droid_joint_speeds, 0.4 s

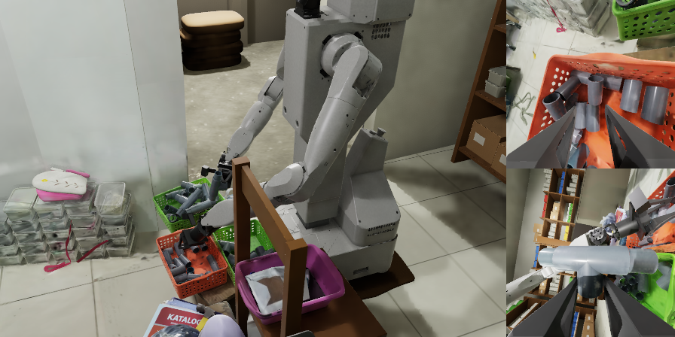R joints 2 -37 42 84 -91 -23 45, 407 -52 264, 37 93 8, 19 1 -98, 38. L joints 41 25 -89 -56 25 12 3, 607 53 79, 50 -37 -78, -86 -35 -38, 45. Torso joints -533. Base. Camera 790 1456 1411, -27 -78 -56, -95 32 0

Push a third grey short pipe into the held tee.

[0.00, 0.00, 0.00, 0.00, 0.00, 0.00, 0.00, 1.00, -0.06, -0.17, 0.00, 0.32, -0.01, -0.24, -0.04, 0.50, 0.000, 0.000, 0.000, 0.000]
